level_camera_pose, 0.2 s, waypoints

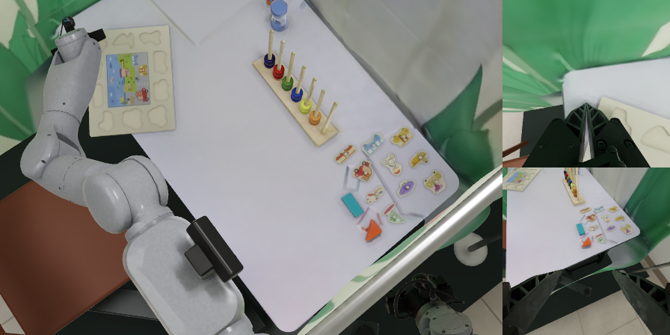R 343 1599 161, -14 82 55, 97 0 25, 78. L -459 1765 812, -23 84 50, 90 -1 43, 0. Camera 1780, 0 97 26, 100 0 0
R586900290486582555597500525078 L385941453477584550590499543000

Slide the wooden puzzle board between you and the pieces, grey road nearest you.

L385942453477584549590500543000
